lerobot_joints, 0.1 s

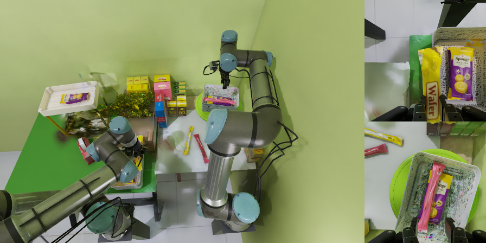R joints 78 -68 72 -94 -94 78, 661 -325 283, 0 -7 -100, 100 1 0, 44. L joints 45 -114 136 -113 -91 -45, 301 181 163, 2 -3 -100, 2 100 -3, 21. Camera -135 -48 1098, 56 -1 -83, -6 -100 -2
{"right_j1.pos": 78.3, "right_j2.pos": -68.1, "right_j3.pos": 71.8, "right_j4.pos": -94.3, "right_j5.pos": -94.1, "right_j6.pos": 77.6, "right_grip.pos": 50, "left_j1.pos": 44.6, "left_j2.pos": -114.4, "left_j3.pos": 135.8, "left_j4.pos": -113.5, "left_j5.pos": -90.8, "left_j6.pos": -44.6, "left_grip.pos": 24}

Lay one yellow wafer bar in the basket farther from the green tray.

{"right_j1.pos": 78.3, "right_j2.pos": -68.1, "right_j3.pos": 71.8, "right_j4.pos": -94.3, "right_j5.pos": -94.1, "right_j6.pos": 77.6, "right_grip.pos": 50, "left_j1.pos": 49.3, "left_j2.pos": -124.8, "left_j3.pos": 141.0, "left_j4.pos": -106.1, "left_j5.pos": -90.1, "left_j6.pos": -40.4, "left_grip.pos": 24}
